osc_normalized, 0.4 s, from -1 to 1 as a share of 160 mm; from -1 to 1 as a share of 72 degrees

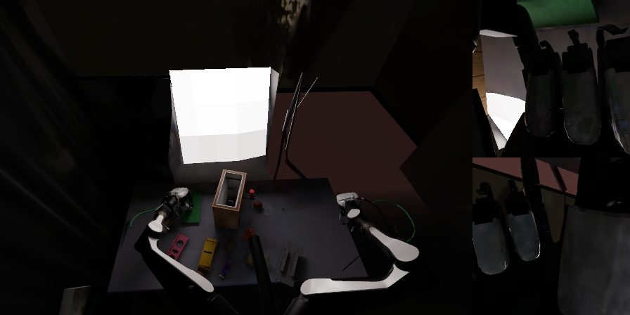R 384 -456 196, 0 -1 -100, -96 28 0, 66, tips 15 115 75, 16 25 82, 19 75 9, 38 72 0, 53 70 -9. L 530 325 27, 3 -70 -71, 100 5 -2, 23, tips 29 -98 68, 29 -49 71, 21 -77 4, 37 -74 -6, 52 -73 -17. Camera -126 69 1165, 67 -1 -74, 0 -100 1

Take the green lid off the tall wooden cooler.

[0.000, 0.000, 0.000, 0.000, 0.000, 0.000, -0.32, 0.000, 0.000, 0.000, 0.000, 0.000, 0.000, 0.000, 0.000, 0.000, 0.000, 0.000, 0.000, 0.000, 0.000, 0.000, 0.003, 0.010, 0.013, 0.000, 0.000, 0.000, 1.00, 0.000, 0.000, 0.000, 0.000, 0.000, 0.000, 0.000, 0.000, 0.000, 0.000, 0.000, 0.000, 0.000, 0.000, 0.000]
